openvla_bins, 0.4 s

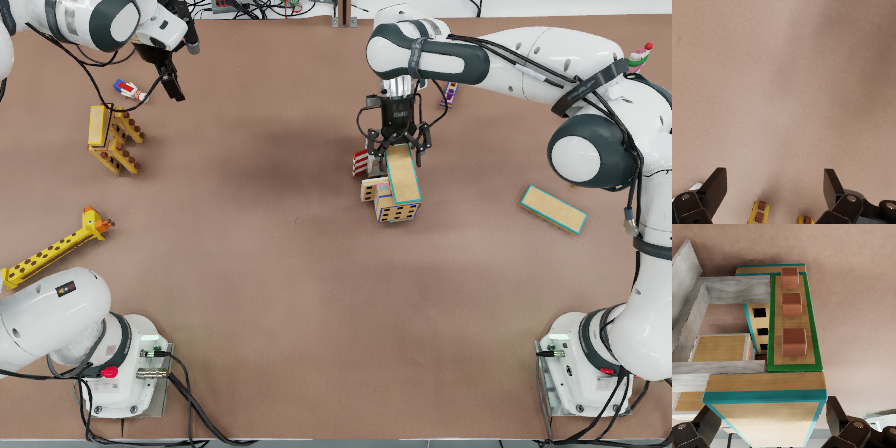R 157 -134 1038, 11 90 42, 99 -14 3, 88. L -383 -331 1020, 1 36 93, 34 88 -34, 82. Camera 1038, -1 -35 -94

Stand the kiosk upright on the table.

128 128 128 128 128 128 223 128 128 128 128 128 128 233
